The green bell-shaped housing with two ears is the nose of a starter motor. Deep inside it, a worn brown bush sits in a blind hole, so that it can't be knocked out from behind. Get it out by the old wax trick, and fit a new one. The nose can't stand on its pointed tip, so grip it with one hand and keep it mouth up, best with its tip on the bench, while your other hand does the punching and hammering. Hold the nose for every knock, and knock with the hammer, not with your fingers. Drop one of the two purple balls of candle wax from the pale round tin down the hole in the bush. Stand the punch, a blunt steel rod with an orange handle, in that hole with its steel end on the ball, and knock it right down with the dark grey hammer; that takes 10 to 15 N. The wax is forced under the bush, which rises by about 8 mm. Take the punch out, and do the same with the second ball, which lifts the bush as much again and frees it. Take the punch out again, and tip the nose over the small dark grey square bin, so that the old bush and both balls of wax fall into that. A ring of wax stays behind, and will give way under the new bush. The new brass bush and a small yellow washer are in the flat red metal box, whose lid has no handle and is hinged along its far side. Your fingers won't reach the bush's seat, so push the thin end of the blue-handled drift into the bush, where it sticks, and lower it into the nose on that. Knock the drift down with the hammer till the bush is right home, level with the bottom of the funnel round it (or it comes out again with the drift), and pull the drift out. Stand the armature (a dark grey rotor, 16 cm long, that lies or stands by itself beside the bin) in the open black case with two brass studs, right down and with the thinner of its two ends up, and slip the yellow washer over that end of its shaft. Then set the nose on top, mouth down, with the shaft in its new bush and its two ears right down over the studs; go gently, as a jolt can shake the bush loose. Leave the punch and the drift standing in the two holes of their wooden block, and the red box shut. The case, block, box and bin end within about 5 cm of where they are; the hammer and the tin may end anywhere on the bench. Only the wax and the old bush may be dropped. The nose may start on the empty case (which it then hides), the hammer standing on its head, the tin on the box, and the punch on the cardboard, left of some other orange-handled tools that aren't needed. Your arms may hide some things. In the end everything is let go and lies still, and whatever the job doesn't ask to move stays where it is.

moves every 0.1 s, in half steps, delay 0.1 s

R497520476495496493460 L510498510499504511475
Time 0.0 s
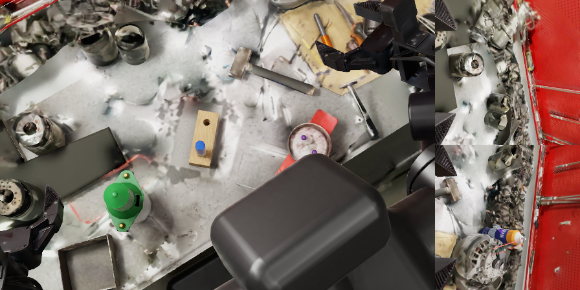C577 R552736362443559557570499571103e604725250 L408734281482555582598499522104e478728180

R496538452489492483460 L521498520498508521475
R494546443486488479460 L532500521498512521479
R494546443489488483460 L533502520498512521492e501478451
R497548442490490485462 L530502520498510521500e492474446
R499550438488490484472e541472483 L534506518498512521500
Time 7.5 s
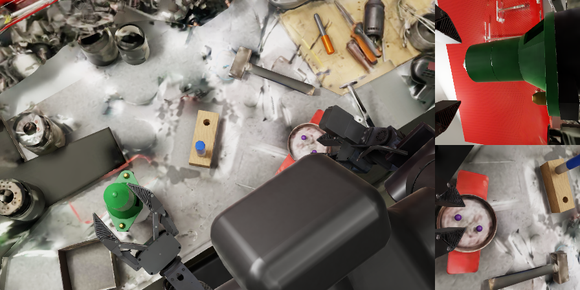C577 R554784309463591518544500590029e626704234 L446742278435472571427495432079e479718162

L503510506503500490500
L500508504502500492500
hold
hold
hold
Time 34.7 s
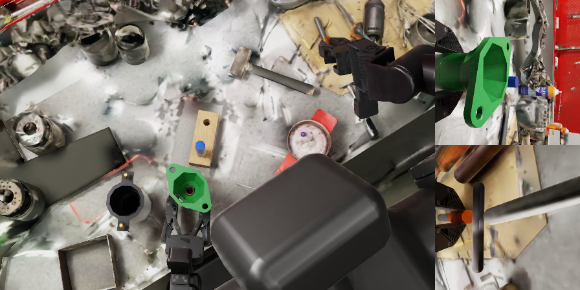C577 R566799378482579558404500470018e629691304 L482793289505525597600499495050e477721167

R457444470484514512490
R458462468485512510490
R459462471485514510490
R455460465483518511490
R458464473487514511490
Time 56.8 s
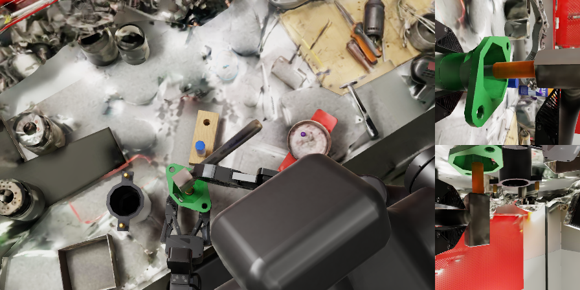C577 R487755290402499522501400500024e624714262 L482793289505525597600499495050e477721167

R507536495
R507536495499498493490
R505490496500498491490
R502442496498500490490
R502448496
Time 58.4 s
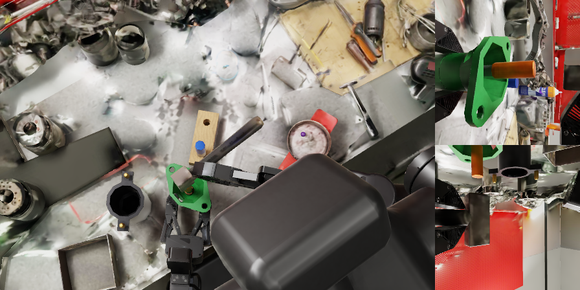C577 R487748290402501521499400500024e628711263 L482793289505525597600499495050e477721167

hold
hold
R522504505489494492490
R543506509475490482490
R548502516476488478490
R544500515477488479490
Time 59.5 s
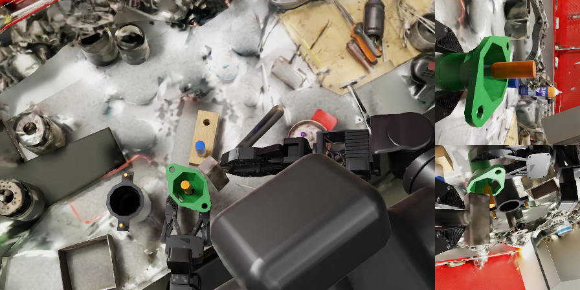C577 R502754294407536500466412533024e638695282 L482793289505525597600499495050e477721167

R519526528482488474490
R516530529482488474490
R512530524482488474490
R509534530482490474490
R505534530480490474490
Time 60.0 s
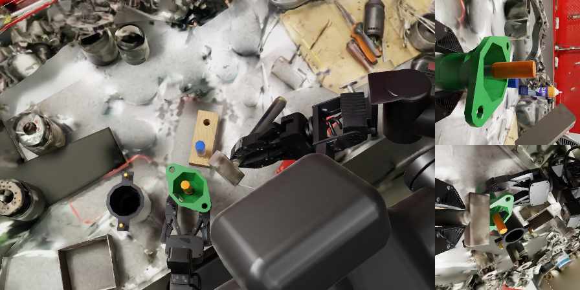C577 R507765299422559479439435544024e633696292 L482793289505525597600499495050e477721167

R505538530480490474490
R502538530482492474490
R502542530483494473490
R501544532483494473490
R501548532481496472490
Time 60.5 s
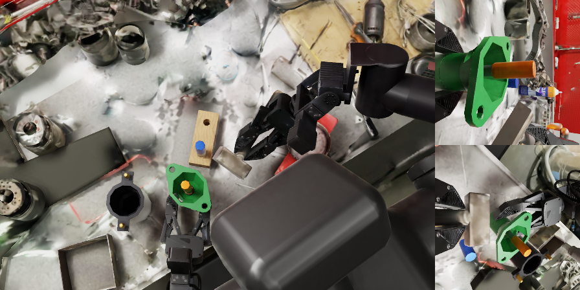C577 R510778305443572461420463548024e621705298 L482793289505525597600499495050e477721167

R503550533481498472490
R506554531481498472490
R509552530480500474490
R504530522488502484490
R502526517492502489490
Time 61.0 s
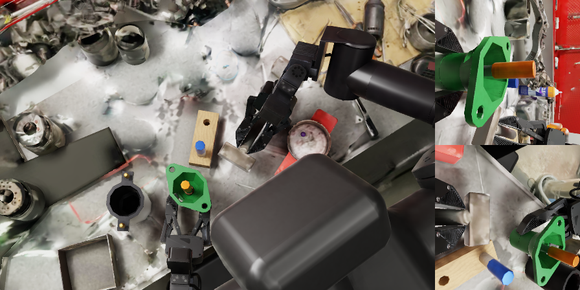C577 R513792311461577449415491551024e606713303 L482793289505525597600499495050e477721167

R505530512492500489490
R506530510491500491490
R504522509495500493490
R503510506
R503508504
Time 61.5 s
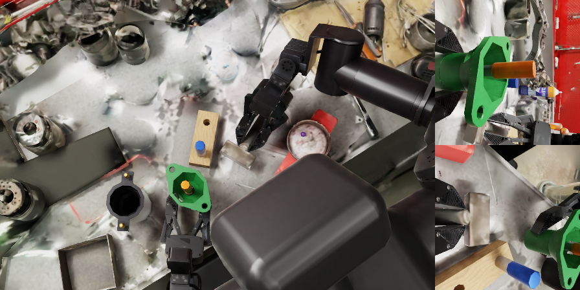C577 R514799313467577446414499552024e599715305 L482793289505525597600499495050e477721167

R503512504
R502512501
R499510502
R501510503
R501508503
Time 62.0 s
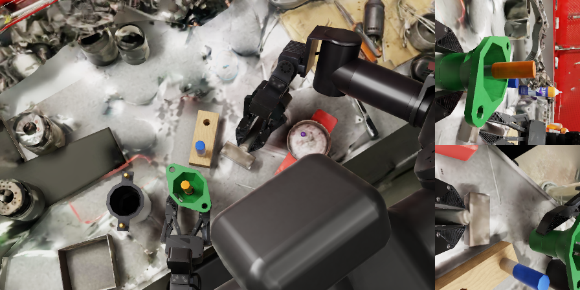C577 R514802313467577446414500552024e597715305 L482793289505525597600499495050e477721167

R502508501498500499490
hold
hold
R504502500
R504502500
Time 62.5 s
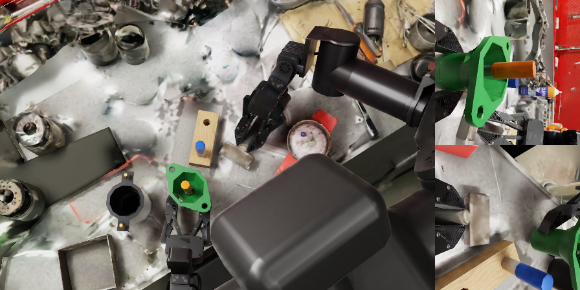C577 R513803314467577445414500552024e596716305 L482793289505525597600499495050e477721167

R504502500
R504502500
R504502500
R504502500
R504502500
R504500500
R504500500
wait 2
R503500499498500499521
R503500499500500500521
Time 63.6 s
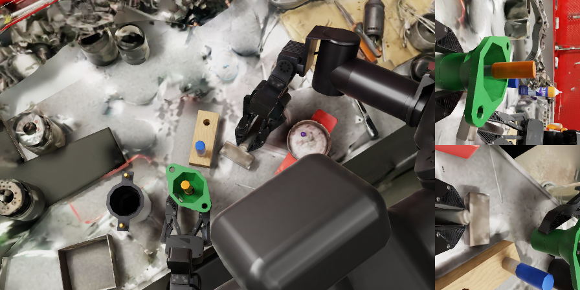C577 R514803314467577445414501552025e596716305 L482793289505525597600499495050e477721167

R500500500500500500518
R497500501500500500508
R496456498
R493410496499502502500
R474396481499516506500
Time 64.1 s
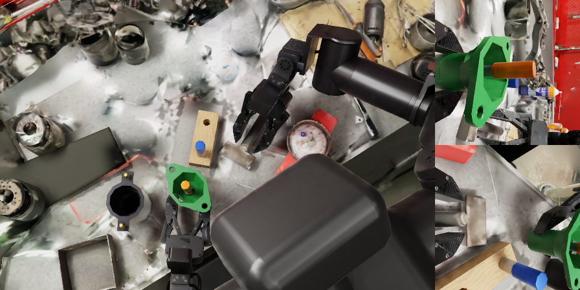C577 R514794313467576444415501553043e601714304 L482793289505525597600499495050e477721167

R460408460496528507500
R454418442495530509500
R453426443495534509500
R453434443494534508500
R454440442492534507500
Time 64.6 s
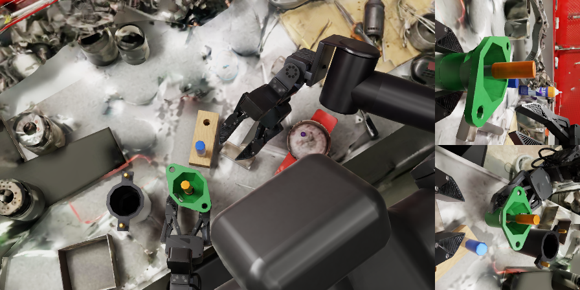C577 R502774303447572455435500576043e614712296 L482793289505525597600499495050e477721167

R455448444494532508500
R454456446494530508500
R468472462495520504500e496524452
R466476462495522504500e491526445
R460476460494530506500
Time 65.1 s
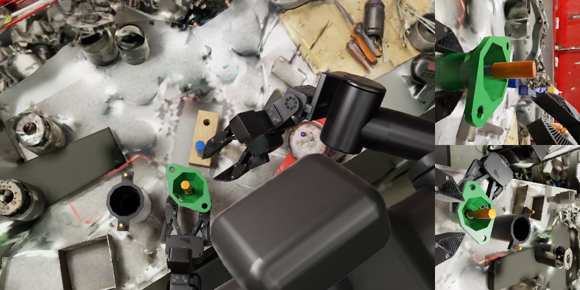C577 R492765294434568468457501590043e615717285 L482793289505525597600499495050e477721167

R469480461496518507500
R472502472497508505500
R470516484499508502500
R473518483497506501500
R482510488
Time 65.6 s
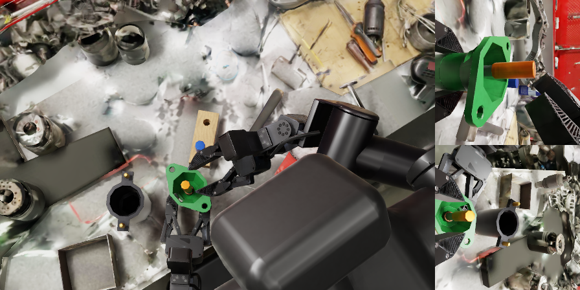C577 R485765287429565474467503594043e612721277 L482793289505525597600499495050e477721167

R484510496
R483510498
R485510499
R488508498
R489506499
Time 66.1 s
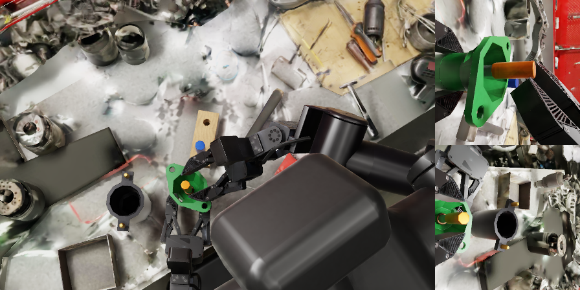C577 R482768285429565474468503595043e609723276 L482793289505525597600499495050e477721167

R489506499
R488508501
R488506501
R493502501
R496498503
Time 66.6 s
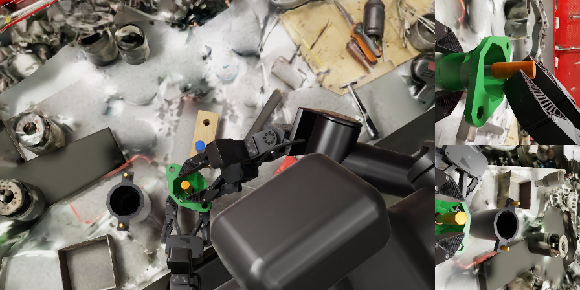C577 R480770285429565473467503595043e608724275 L482793289505525597600499495050e477721167

R496498503
hold
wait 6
R500500500500500500494
R500500500500500500494
R500500500500500500488
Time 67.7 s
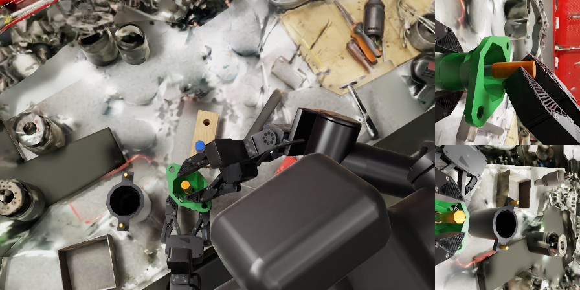C577 R480770285428565474468502595040e607724275 L482793289505525597600499495050e477721167

R500500500500500500488
R500500500500500500488
R500500500500500500488
R500500500500500500488
R500500500500500500488
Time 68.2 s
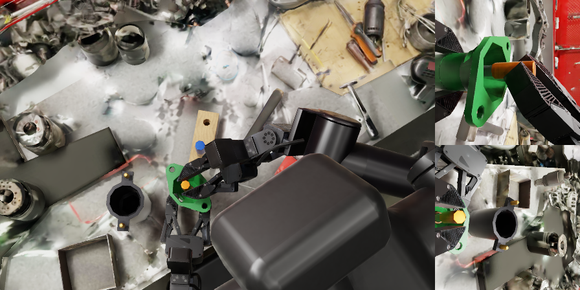C577 R480770285428565474468502595021e607724275 L482793289505525597600499495050e477721167

R500500500500500500488
R500500500500500500490
R500500500500500500494
R500500500500500500494
R500488500500500500494
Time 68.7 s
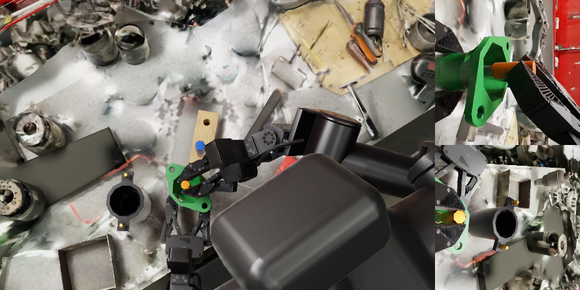C577 R480770285428565474468502595018e607724276 L482793289505525597600499495050e477721167

R500476500500500500504
R500466500
R500464500
R500466500
R500466500
